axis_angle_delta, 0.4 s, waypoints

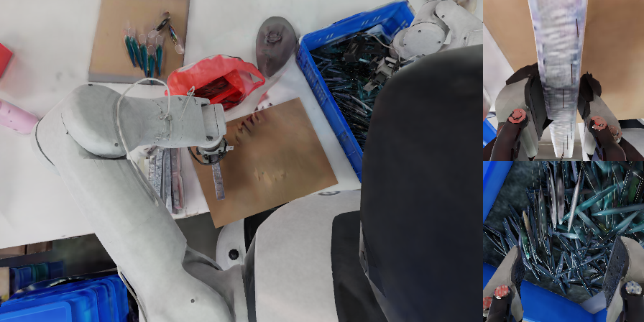R 467 -312 187, 6 7 -100, 78 -63 0, 70. L 334 202 83, -8 0 -100, 2 -100 0, 22. Camera 107 151 950, 22 -4 -98, -16 -99 0

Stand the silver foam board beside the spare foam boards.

right position: 0.0 0.0 0.0; gripper: 7.0
left position: 0.1 6.7 -0.8; rotation: -0.09 0.10 -0.99 5.0; gripper: 1.1
